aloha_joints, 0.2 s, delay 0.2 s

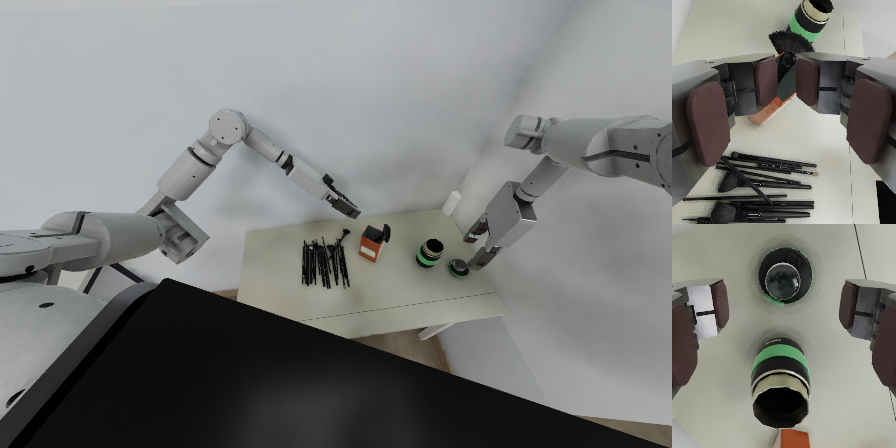R joints 13 110 60 46 -143 -65 -99, 581 -330 131, -1 0 -100, -100 0 1, 101. L joints -124 -68 122 -107 -68 81 1, 553 103 244, 12 -73 -67, -81 -47 36, 25. Torso joints 342. Base. Head 18 53. Camera 59 19 833, 57 18 -80, 29 -96 -1
[-2.171, -1.191, 2.136, -1.861, -1.194, 1.419, 0.020, 0.24, 0.235, 1.915, 1.055, 0.806, -2.493, -1.131, -1.721, 1.00, 0.342, 0.000, 0.000, 0.000, 0.312, 0.920]

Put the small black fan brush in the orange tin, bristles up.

[-2.388, -1.345, 2.399, -1.652, -0.986, 1.617, -0.486, 0.33, 0.235, 1.915, 1.056, 0.806, -2.493, -1.131, -1.721, 1.00, 0.342, 0.000, 0.000, 0.000, 0.311, 0.919]
